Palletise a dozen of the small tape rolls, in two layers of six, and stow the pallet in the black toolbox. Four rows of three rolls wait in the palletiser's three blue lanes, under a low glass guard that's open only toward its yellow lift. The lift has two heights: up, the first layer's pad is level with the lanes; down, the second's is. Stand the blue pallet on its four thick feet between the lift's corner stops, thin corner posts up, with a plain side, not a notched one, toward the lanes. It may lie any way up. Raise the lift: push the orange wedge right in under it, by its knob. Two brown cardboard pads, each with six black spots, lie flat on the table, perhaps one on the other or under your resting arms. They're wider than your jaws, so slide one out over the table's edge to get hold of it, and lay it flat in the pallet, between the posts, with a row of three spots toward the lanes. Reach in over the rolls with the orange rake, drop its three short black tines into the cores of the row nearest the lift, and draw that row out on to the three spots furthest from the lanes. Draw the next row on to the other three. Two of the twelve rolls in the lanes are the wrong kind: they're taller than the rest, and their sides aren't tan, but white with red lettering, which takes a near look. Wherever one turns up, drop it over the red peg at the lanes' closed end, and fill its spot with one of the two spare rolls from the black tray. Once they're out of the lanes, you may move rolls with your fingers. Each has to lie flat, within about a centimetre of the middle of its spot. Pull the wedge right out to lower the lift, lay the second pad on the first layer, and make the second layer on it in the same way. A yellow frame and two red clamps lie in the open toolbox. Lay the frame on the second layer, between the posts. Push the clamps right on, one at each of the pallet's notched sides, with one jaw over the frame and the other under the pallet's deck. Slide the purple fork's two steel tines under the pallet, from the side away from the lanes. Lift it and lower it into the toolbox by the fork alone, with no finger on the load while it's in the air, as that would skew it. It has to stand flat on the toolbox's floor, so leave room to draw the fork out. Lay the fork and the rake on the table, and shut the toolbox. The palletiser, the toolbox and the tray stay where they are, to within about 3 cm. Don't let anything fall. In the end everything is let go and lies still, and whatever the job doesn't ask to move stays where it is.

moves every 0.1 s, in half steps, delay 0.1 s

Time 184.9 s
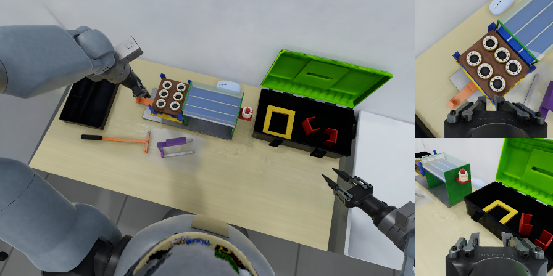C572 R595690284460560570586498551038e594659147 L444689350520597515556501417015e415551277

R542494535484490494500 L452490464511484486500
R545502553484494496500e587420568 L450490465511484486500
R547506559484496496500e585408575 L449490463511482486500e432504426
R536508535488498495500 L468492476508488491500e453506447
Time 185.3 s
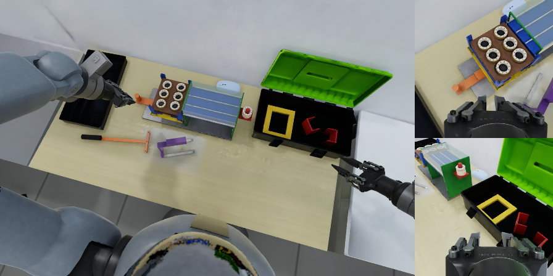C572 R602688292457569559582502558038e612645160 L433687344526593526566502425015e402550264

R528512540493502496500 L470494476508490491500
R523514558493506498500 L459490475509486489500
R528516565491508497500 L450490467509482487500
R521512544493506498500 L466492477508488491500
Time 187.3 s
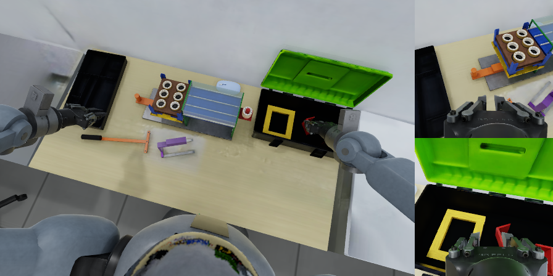C572 R592712335503582557600503491038e625601223 L413682332533582547582499443015e389552237

R466540500494514500500
R481538499494512500500
R489534499493510498500
R492526502495508497500
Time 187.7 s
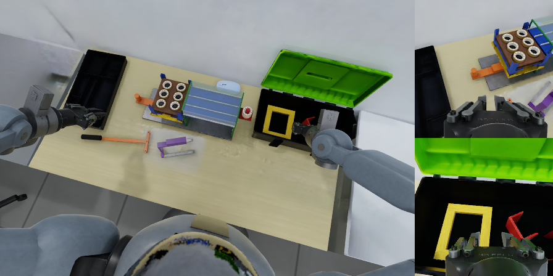C572 R587719334508585553598502482038e623602234 L413682332533582547582499443015e389552237

R494522500496506499500
R494518500498504501500
R497514503498504499500
R498512501498504499500
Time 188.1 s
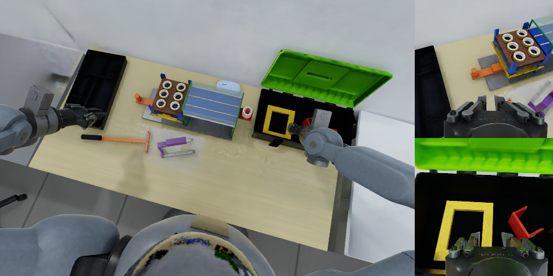C572 R585723334511586550598501478038e621603240 L413682332533582547582499443015e389552237

R497510503500504500500
R498512499498504501500
R496512499498504499500
R499506502
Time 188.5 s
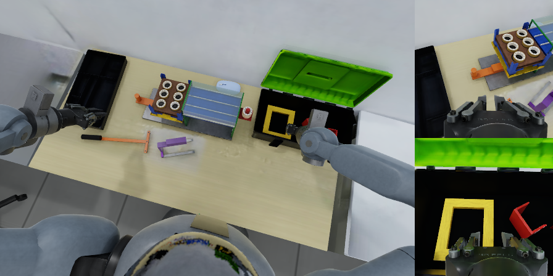C572 R585725334512586549597500475038e620604242 L413682332533582547582499443015e389552237

R498504501
hold
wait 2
R500512506
R498524513500502500500
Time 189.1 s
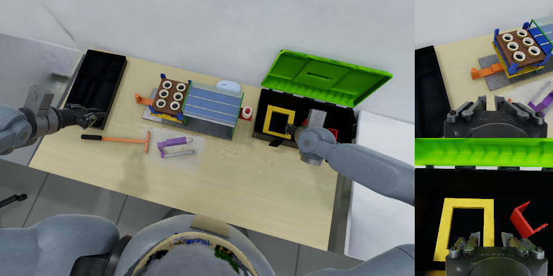C572 R584726335513586548597500475038e619604244 L413682332533582547582499443015e389552237

R501532516
R503530516
R506524513
R505518511
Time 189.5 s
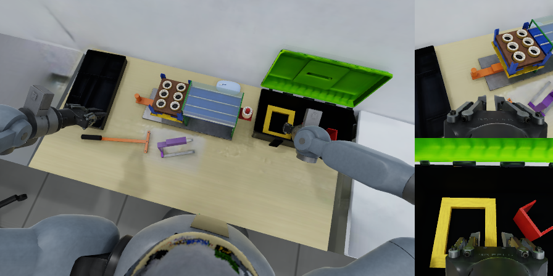C572 R584732338513587548597500474038e617607248 L413682332533582547582499443015e389552237

R503514511
R503512510
R502512508
R502512508
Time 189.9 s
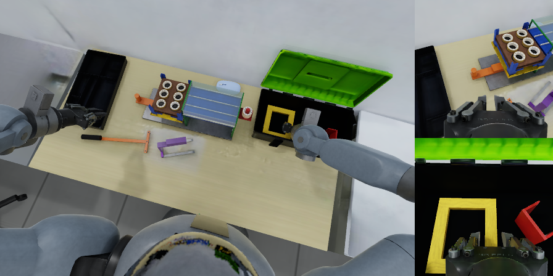C572 R585735339513587548597500474038e616609250 L413682332533582547582499443015e389552237

R502512508
R502506506
hold
hold
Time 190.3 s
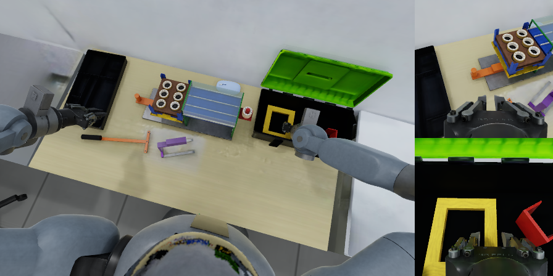C572 R585737340514587548596500474038e616610252 L413682332533582547582499443015e389552237

hold
R498500501500500500462
R500500500500500500462
R500502500500500500474
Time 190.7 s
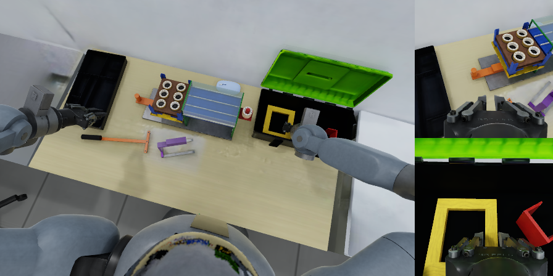C572 R585737341513587548597500474025e616610252 L413682332533582547582499443015e389552237

R502502499500500500479
R502502499500500500479
R502500499500500500479
R499462498
R498424499
R479392508501498502490
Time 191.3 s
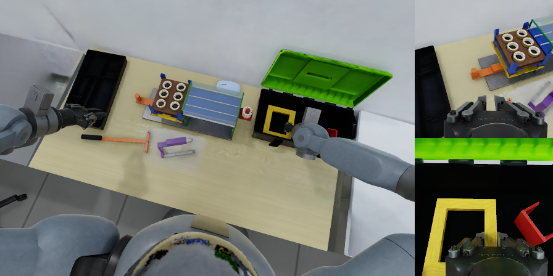C572 R586733340514587548596499474022e616608250 L413682332533582547582499443015e389552237

R465384508501496502490
R457380509502494501490
R454384507502494499490
R446388508502494499490
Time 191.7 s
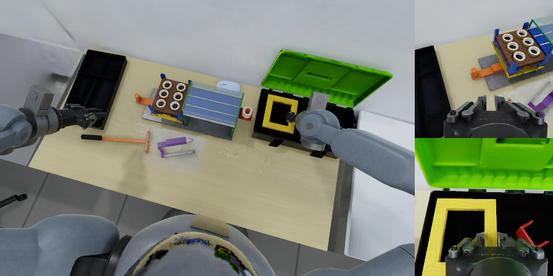C572 R579710341512587548597500476022e617597244 L413682332533582547582499443015e389552237

R438390510502492499490
R434420509502492499490
R434448511502492499490e486488517
R435464505500492500490e487496520
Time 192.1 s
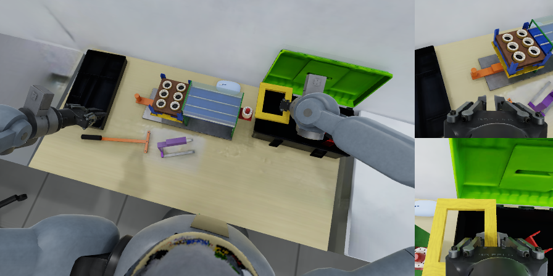C572 R567691343510587549598500480022e614589244 L413682332533582547582499443015e389552237

R455478503
R451490504500494500490
R439494506500494500490
R425492508500492500490
